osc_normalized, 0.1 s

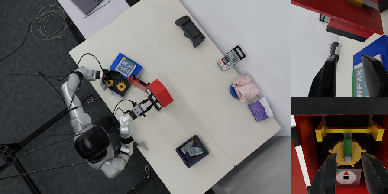R 354 18 200, 100 0 1, 0 -100 -1, 25. L 305 253 140, 79 -60 -14, -33 -21 -92, 27. Camera 229 -99 1504, 9 12 -99, 80 -60 0

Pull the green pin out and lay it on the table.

[-0.003, 0.000, 0.003, 0.000, 0.000, 0.000, 0.39, 0.000, 0.000, 0.000, 0.000, 0.000, 0.000, 0.32]
